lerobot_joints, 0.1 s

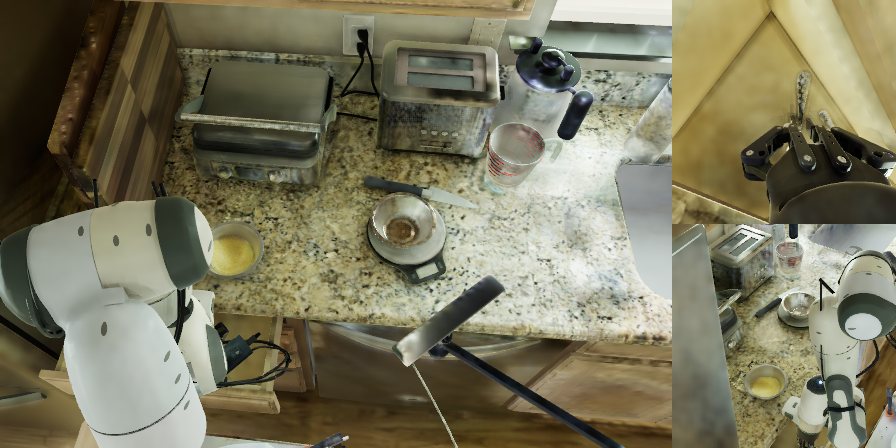R joints 19 30 2 -163 -6 198 -21, 307 134 -133, 6 6 -100, -72 69 -1, 22. Camera -30 -193 1040, 51 5 -86, 8 -100 -1
{"j1.pos": 18.7, "j2.pos": 29.8, "j3.pos": 1.6, "j4.pos": -162.7, "j5.pos": -5.9, "j6.pos": 198.2, "j7.pos": -21.0, "grip.pos": 26}

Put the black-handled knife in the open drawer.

{"j1.pos": 18.7, "j2.pos": 29.4, "j3.pos": 1.7, "j4.pos": -162.9, "j5.pos": -5.8, "j6.pos": 197.9, "j7.pos": -21.2, "grip.pos": 25}
